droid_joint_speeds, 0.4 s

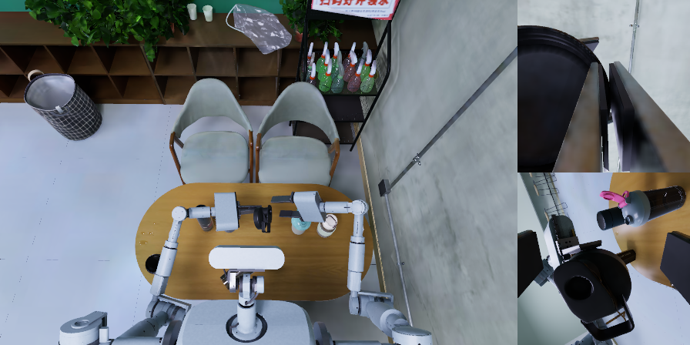R joints -31 84 95 -100 68 95 36, 505 -101 377, 17 88 -45, -29 -39 -87, 88. L joints 18 103 -79 -79 -68 73 -117, 500 -19 363, 13 -98 -15, 98 15 -10, 4. Camera 65 -22 1526, 46 0 -89, 1 -100 0

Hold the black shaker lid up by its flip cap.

[0.09, -0.12, 0.01, -0.23, 0.25, 0.41, -0.64, 0.00, 0.00, 0.00, 0.00, 0.00, 0.00, 0.00, 0.00, 1.00]
